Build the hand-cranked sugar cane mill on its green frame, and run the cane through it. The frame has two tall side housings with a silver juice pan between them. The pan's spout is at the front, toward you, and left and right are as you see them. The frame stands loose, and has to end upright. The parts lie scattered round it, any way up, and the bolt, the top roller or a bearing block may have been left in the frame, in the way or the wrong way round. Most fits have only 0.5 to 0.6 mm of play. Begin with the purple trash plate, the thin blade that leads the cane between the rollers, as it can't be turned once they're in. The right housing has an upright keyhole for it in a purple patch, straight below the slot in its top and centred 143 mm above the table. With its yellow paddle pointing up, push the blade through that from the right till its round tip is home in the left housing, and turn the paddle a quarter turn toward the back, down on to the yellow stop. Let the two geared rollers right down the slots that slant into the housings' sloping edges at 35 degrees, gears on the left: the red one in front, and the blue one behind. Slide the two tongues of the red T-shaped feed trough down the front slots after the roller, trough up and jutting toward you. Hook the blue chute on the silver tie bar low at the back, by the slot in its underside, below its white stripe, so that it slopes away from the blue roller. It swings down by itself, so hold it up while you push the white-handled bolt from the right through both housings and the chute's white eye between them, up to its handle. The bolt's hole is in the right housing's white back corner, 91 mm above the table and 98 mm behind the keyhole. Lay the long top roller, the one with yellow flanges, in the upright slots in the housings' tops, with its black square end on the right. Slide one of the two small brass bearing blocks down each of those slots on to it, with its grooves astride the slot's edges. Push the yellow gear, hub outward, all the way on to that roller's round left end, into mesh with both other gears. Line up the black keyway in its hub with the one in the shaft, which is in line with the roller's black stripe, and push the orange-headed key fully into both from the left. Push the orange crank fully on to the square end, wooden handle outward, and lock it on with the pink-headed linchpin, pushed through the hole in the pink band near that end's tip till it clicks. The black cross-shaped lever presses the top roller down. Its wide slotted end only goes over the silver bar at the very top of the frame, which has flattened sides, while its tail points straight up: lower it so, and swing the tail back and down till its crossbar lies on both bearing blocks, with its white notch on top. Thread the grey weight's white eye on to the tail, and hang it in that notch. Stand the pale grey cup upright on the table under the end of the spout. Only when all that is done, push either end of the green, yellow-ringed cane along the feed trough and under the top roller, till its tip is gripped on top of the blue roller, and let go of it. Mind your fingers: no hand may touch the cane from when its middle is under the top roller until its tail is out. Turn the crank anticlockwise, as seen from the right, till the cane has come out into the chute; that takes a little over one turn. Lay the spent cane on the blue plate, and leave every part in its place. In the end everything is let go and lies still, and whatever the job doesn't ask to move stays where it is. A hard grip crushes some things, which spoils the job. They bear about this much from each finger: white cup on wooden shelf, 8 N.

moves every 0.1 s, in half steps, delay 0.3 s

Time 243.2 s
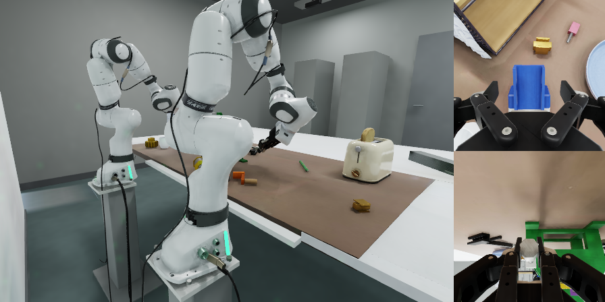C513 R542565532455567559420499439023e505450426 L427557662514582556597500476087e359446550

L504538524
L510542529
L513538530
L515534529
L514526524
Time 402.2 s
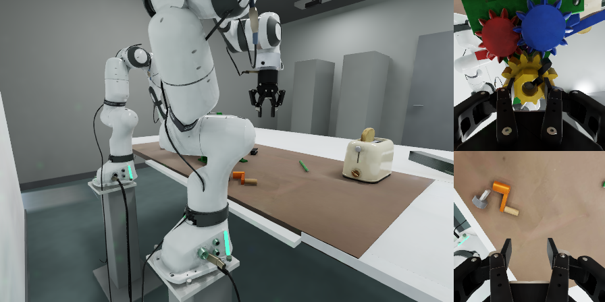C513 R539520475500600499597500524051e485452369 L473537580561499421577480560043e373449579

L513500477
L512500472
L511500473504504502490
L507498475
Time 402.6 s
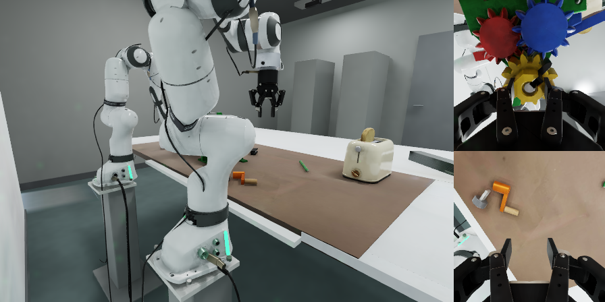C513 R539520475500600499597500524051e485452369 L474537578561499421577480560043e373449578

L506498477
L506498477
L506498477
L506498477
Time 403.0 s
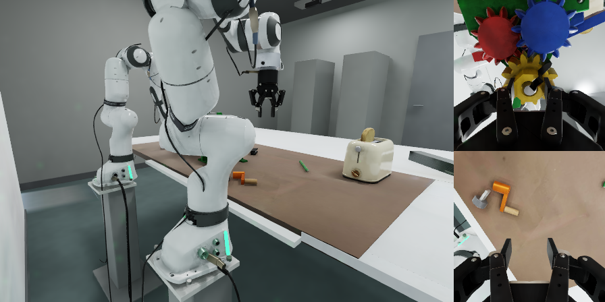C513 R539520475500600499597500524051e485452369 L475537577561499421578480560043e374449578

L506498477
L506498477
L506498477
L506498477
R480468475500512510485 L506498477
R462436451498526518485 L506498477
R448408431496538527485 L506498477
R444394422496544529500 L506498477
R445400426495546528500 L506498477
R447410434493546529500 L506498477
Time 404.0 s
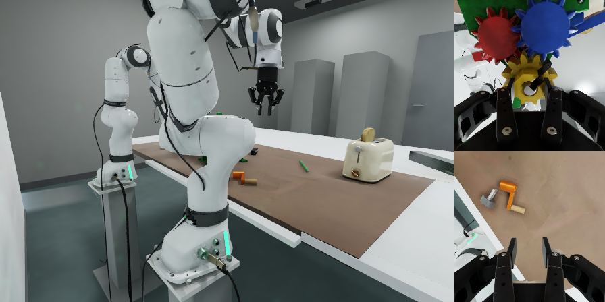C513 R536516472494600498598506519037e484453367 L475537577561499421578481560043e374449578

R452424448490546528500 L506498477
R456436457489546530500 L506498477
R463446467486548529500 L506498477
R466452472484548530500 L506498477
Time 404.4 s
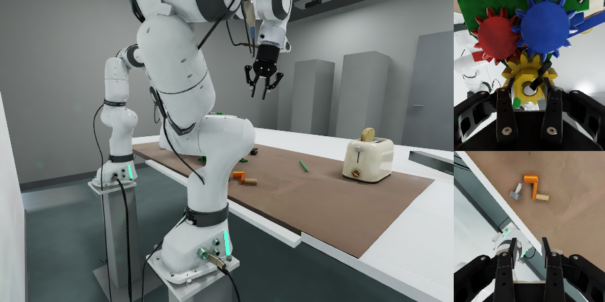C513 R528502461480598499598520500036e481455363 L475537577561499421578481560043e374449578

R473458478483548531500 L506498477
R476462483482548534500 L506498477
R480468489481546532500 L506498477
R484472494479546534500 L506498477
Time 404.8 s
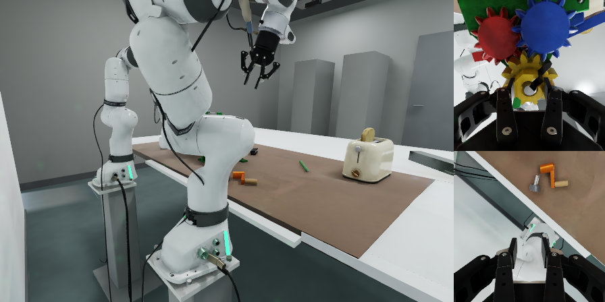C513 R520493455466594501592534478036e478456362 L475537577561499421578481560043e374449578

R487476499478546535500 L506498477
R488480503476546536500 L506498477
R490484507476546536500 L506498477
R492488510475544534500 L506498477
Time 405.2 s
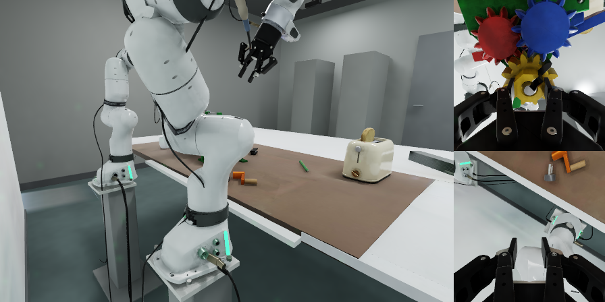C513 R514486451450587505576546455036e475456364 L475537577561499421578481560043e374449578

R494492512473544535500 L506498477
R495496513473544535500 L506498477
R495502518473544538500 L506498477
R495510521473542538500 L506498477
